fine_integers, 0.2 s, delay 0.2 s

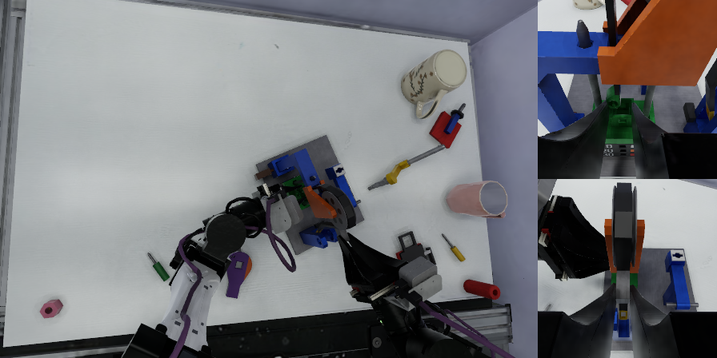R 252 -56 203, 90 39 -20, 40 -92 0, 12. L 341 -5 112, 39 -92 1, -92 -39 1, 21. Camera 297 199 700, 12 -23 -97, -2 -97 23
25209,-5643,20261,-22094,-4595,-17970,1185,34061,-488,11239,14945,-9762,15023,2065

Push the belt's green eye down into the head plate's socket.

25148,-5704,20177,-22101,-4619,-17952,0,33860,-692,12920,14723,-9813,15173,1994
